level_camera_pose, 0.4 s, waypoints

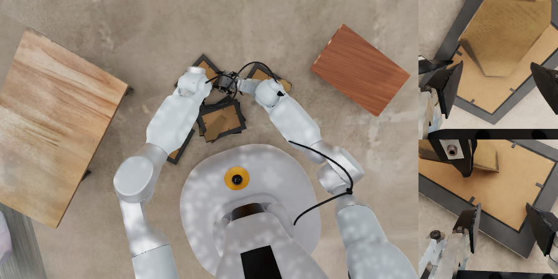R 10 1137 27, -67 72 19, 25 -2 97, 47. L -58 1107 4, 1 100 4, -99 0 15, 69. Camera 1162, -1 98 -21, 100 1 0
R502784257433572519525498597047 L486777251501600504401500515069

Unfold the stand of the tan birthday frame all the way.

R505787255435574518526499597046 L485777250501600503401500515070
